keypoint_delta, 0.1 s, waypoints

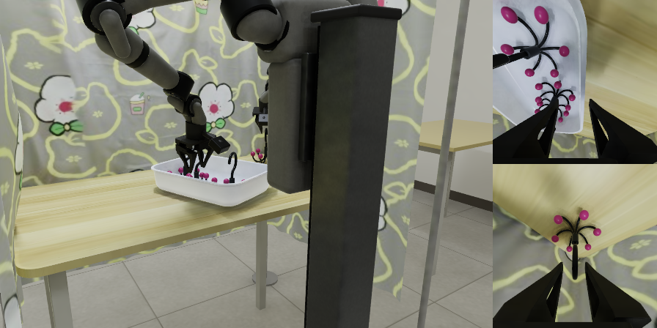R 82 259 1517, 5 95 29, -99 1 14, 36. L -144 283 1056, -5 99 16, -62 9 -78, 50. Camera 392, 0 25 97, 100 0 0

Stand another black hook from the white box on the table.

R498480502516499499485499504 L498480507492499505510498502
